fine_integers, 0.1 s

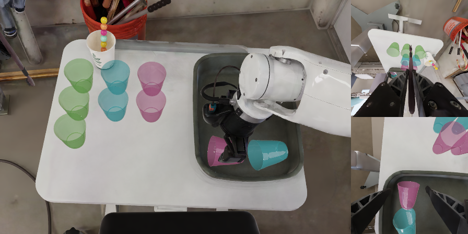R 378 -110 90, 2 24 -97, 100 5 3, 83. L 496 330 251, 11 -61 -78, 99 15 2, 12. Camera -3 8 858, 50 -2 -87, 0 -100 3
37751,-11032,8962,-20465,-21531,-2850,8320,49554,32951,25111,16794,19378,-5588,1174

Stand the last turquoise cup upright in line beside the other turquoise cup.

38815,-17275,9735,-19472,-23208,-190,8440,49556,32954,25111,16795,19393,-5601,0
